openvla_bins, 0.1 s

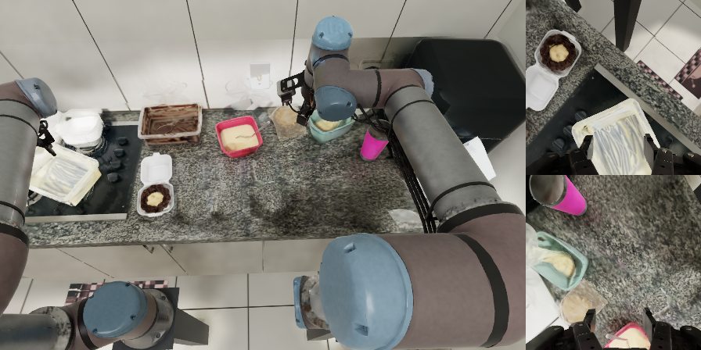R 130 -179 866, -3 32 95, -46 84 -29, 58. L -609 -43 803, 2 49 87, -74 60 -32, 60. Camera 932, 0 -52 -85

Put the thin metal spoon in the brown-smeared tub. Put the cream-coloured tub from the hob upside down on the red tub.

111 126 142 125 124 105 171 113 135 137 122 127 113 175
